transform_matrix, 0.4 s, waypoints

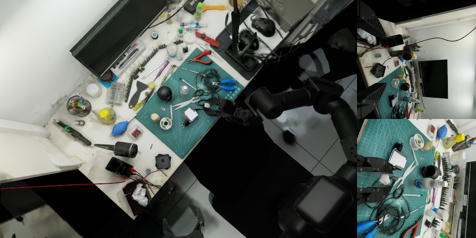R 546 -88 59, 66 19 -72, 27 -96 -1, 28. L 375 342 211, 93 -25 -27, -27 -96 -3, 108. Camera 513 160 1434, 7 -8 -99, -75 -66 0
right matrix: 0.697 0.270 0.664 0.546 0.189 -0.963 0.192 -0.088 0.691 -0.009 -0.723 0.059; gripper: 0.028
left matrix: 0.255 -0.271 0.928 0.375 -0.099 -0.962 -0.253 0.342 0.962 -0.027 -0.272 0.211; gripper: 0.108

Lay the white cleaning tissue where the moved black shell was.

right matrix: 0.705 0.197 0.682 0.596 0.136 -0.980 0.143 -0.117 0.697 -0.009 -0.717 0.063; gripper: 0.012
